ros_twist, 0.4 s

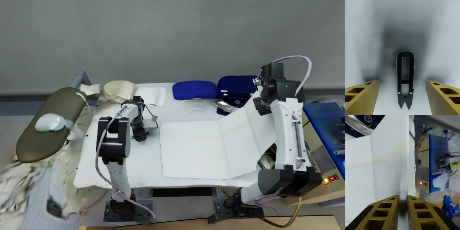R 319 -349 313, 34 -46 -82, 0 -87 49, 9. L 377 215 17, 1 0 -100, -97 -26 -1, 59. Camera -100 45 887, 56 -1 -83, -2 -100 -1

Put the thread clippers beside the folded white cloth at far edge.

right_twist: {linear: {x: 0.000, y: 0.000, z: 0.000}, angular: {x: 0.00, y: 0.00, z: 0.00}}
right_gripper: {position: 0.000}
left_twist: {linear: {x: 0.000, y: 0.001, z: -0.002}, angular: {x: 0.00, y: 0.00, z: 0.00}}
left_gripper: {position: 0.060}
